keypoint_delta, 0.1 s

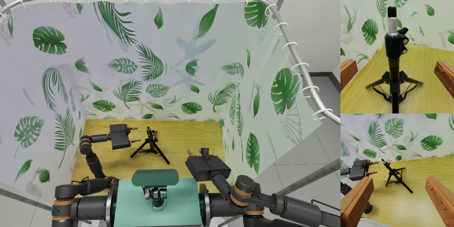R 102 772 341, -35 47 81, 91 38 17, 48. L -196 1012 559, 93 26 27, 28 1 -96, 72. Camera 1303, 0 82 57, 100 0 0

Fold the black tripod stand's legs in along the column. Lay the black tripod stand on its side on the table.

R476527546495489500478503493 L498501500500499501500500501
